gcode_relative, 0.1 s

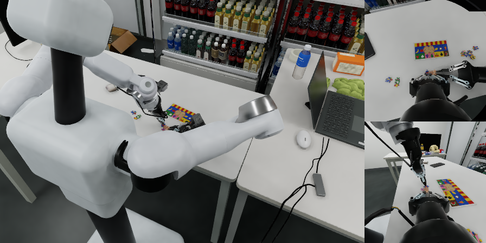R 471 5 9, 21 84 -49, 97 -24 0, 10. L 476 48 18, 26 -5 -97, -21 -98 -1, 3. Camera -308 -466 978, 62 32 -71, 46 -89 0

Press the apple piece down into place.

T1 G91 G1 X0.0 Y0.0 Z0.0 A0.0 B0.0 C0.0 S9.7
T2 G91 G1 X0.0 Y0.3 Z-1.2 A0.0 B0.0 C0.0 S3.5
